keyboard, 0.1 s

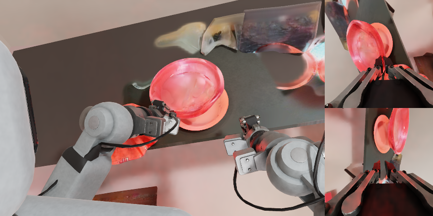R 37 723 459, -19 60 77, -14 -80 59, 17. L -150 739 522, 28 77 57, -30 64 -71, 5. Camera 844, -19 79 59, 97 24 0

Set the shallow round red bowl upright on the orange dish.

L> d8 f14 k1 e1 j1 x5
